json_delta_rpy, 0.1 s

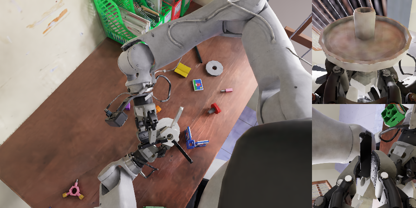R 287 -125 278, -46 78 -43, 63 -5 -78, 16. L 246 -186 188, -51 -83 22, 84 -42 36, 28. Camera 229 -14 903, 12 -34 -93, -94 -34 0

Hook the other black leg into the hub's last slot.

{"right": {"position": {"x": 0.4, "y": 0.6, "z": -1.4}, "rotation": {"roll": -0.1, "pitch": 0.0, "yaw": 0.5}, "grip": 0.00}, "left": {"grip": 0.00}}
